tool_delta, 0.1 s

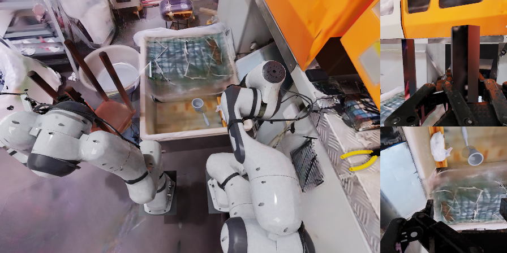R 239 702 546, -1 88 48, -100 1 -3, 88. L -493 683 494, 81 -21 55, 56 -3 -83, 33. Camera 1400, 0 89 46, 100 0 0

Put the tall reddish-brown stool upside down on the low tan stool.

L495500499500500500467
